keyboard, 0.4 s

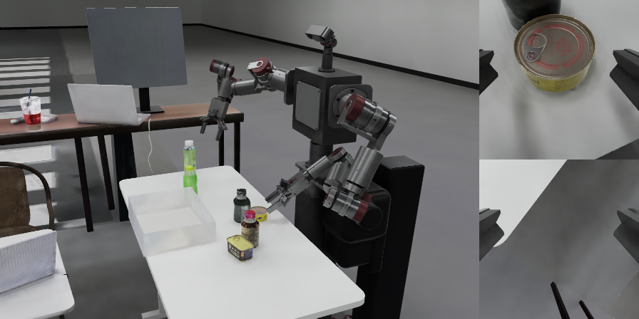R -154 697 2234, -31 95 -8, -84 -23 49, 82. L 106 805 1653, -77 64 0, 0 0 100, 82. Camera 853, 0 34 94, 100 0 0

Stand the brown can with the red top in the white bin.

L> a29 f24
